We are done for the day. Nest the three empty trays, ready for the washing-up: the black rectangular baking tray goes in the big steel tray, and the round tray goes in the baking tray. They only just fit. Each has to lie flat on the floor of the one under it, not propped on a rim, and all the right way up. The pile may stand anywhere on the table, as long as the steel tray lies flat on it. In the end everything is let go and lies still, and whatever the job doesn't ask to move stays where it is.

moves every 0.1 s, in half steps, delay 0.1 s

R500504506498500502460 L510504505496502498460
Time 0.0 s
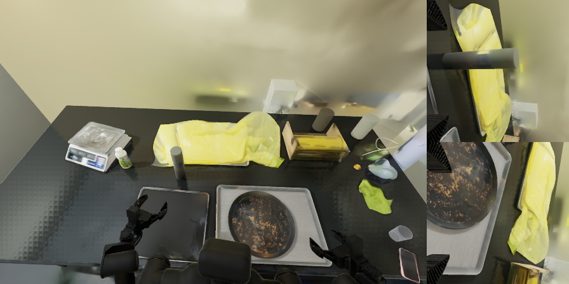C550 R628741315480559578596497528105e607750217 L435743360532528591594499467105e430761234

R503508512494500504460 L521508508492502499460
R503510516493500507460 L529506512492504499460
R501510518493500507460 L531504512492506499460e464496531
R501512516494500506460 L529506514492506497460e460492531
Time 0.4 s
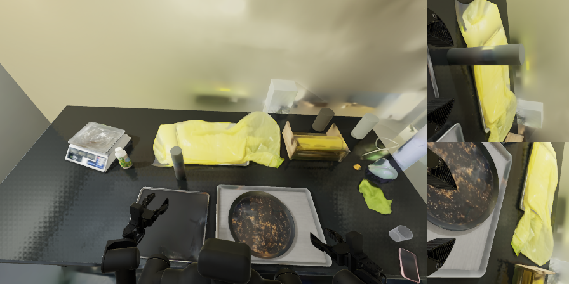C550 R628743317478562575596501527064e611749218 L439745361533533588594496466066e427763239

R501512516494500504460 L523510512490504499460
R503510516494502504471e523484506 L523508510492504499468
R501508516494500506485 L527504512494504496482
R505510510493502507494 L527508510490504497492e477496540
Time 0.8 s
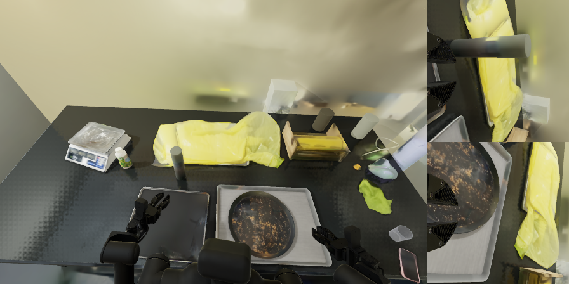C550 R628745321476564573596506527020e615746220 L443747363536538585593492464022e422762247

R503512512493502507500 L529506512490506497500e471492540
R501512516494500504500 L521510512490504499500
R503512516494500504500 L525510510492504499500
R501512514493500507500 L529506512492504497500e500502546
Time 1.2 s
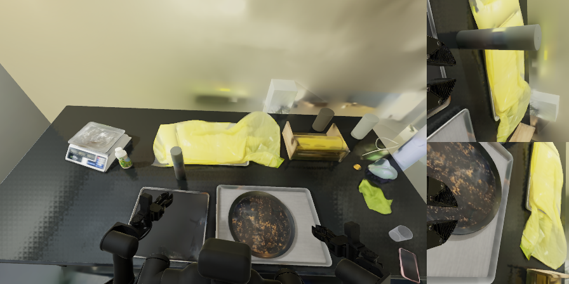C550 R629748323474566570596511525017e619744223 L449750366539544581592488462017e419762257

R501510512494500506500 L527506510492504497500e487494535
R503510512494500504500 L521506510492504499500
R503512512493500507500 L525512508490504499500
R501512514493500507500 L527512508490504497500e478486524
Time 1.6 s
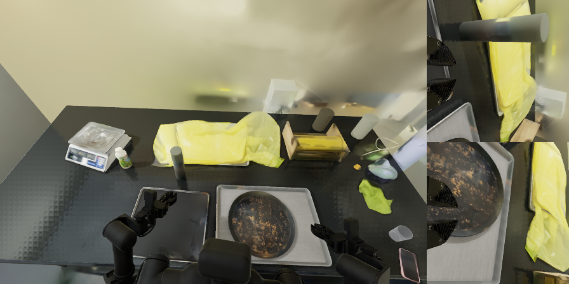C550 R630749325471568567596516525017e622742226 L454751367542548577591484461017e417761264

R503512514493502507500 L527512508490506497500e473482518
R501512514494500506500 L527514508490506497500
R505512512492502505500 L527514508490504497500
R503510510494502504500e522470496 L523510506492504499500e460470503
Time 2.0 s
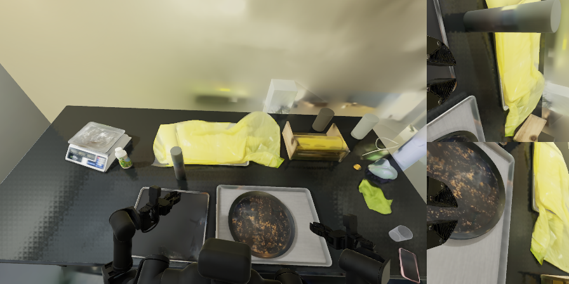C550 R629752328468570564595522524017e625740228 L459754369545553572589479460017e412758269

R512506505494504502500 L522510504492504499500e448460498
R508510505492502505500 L524520500488504499500
R507512507493500507500 L528520502488504497500
R505516508493500507500 L529514506490504497500e463462515
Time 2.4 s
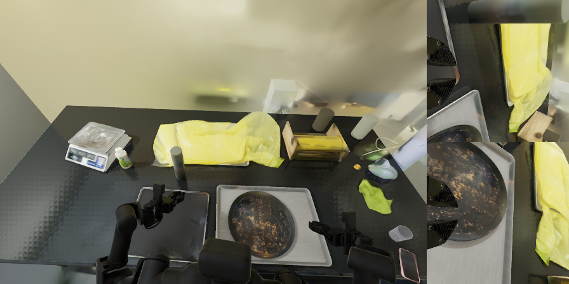C550 R631754330466572561594526522017e629735229 L464756370547557568588475459017e405752271

R501516510493502507500 L529514506488506497500e457456515
R501514512493502507500 L526522500486506499500
R507510507494500504500 L520514502492504499500
R502512506494500504500 L522512502492504499500
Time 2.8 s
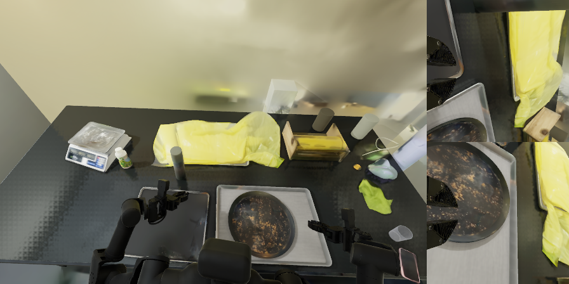C550 R631757332463573558593531519017e632731232 L469759371551561561586470458017e400746276

R500512506492500505500 L524512504490504499500e486476523
R501514508493500507500 L526514504490504499500e488476525
R505514510493502507500 L524516502490504499500
R503514508493502507500e515474507 L528516502488504497500
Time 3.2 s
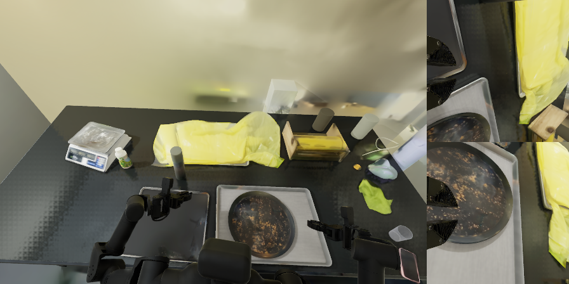C550 R631760333461574554592536518017e633729233 L474761372553564556585467458017e399743280

R503514508492500505500e514470505 L526514504490504497500
R508514503494502502500 L520510502492502499500
R502514504494502504500 L520512502492502499500
R500514506493500507500 L524514502490504497500
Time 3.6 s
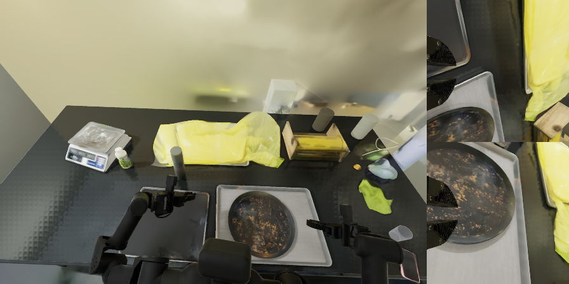C550 R632762335459575552591540515017e636725235 L478763372555567551583462459017e400742285

R502514506493500507500e516464505 L526514502490504497500
R502514506493500507500e516460501 L526514500490504499500
R510520501490502505500 L528516500488504497500
R504520504492502505500 L528516502488504497500
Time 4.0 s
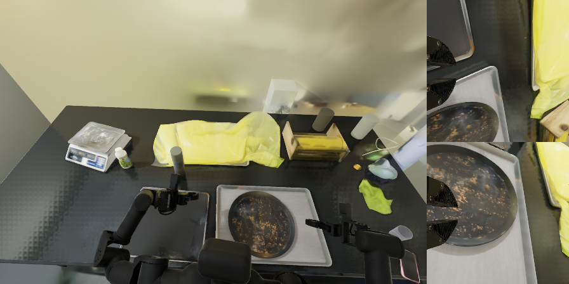C550 R632765336455575548589545513017e638720237 L483766373557569544582458460017e402742290

R502514504494502504500 L522512500492504499500
R502510504494500504500e510466505 L522510498492504499500
R502512504494500504500e512458505 L524514498490504497500
R508520499490502505500 L526516500490504497500
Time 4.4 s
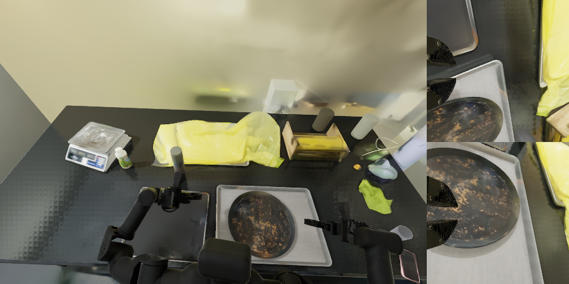C550 R632767337452575545587549511017e640716239 L488769373559571538580454461017e404742295

R506520500491502507500 L528516498490504497500
R504520502493502507500 L528514498490504497500
R502518504492502505500 L528516498490504499500
R502512504494500504500e507472513 L520512500492504499500
